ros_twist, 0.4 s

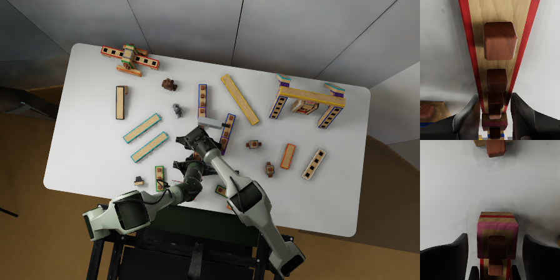R 323 38 31, 0 0 -100, 2 -100 0, 48. L 269 37 19, 50 1 -86, -1 100 0, 31. Camera 210 -23 1295, 11 2 -99, 18 -98 0

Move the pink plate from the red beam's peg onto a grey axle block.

right_twist: {linear: {x: 0.001, y: 0.000, z: -0.002}, angular: {x: -0.01, y: -0.01, z: 0.01}}
right_gripper: {position: 0.006}
left_twist: {linear: {x: 0.000, y: 0.000, z: 0.000}, angular: {x: 0.00, y: 0.00, z: 0.00}}
left_gripper: {position: 0.000}
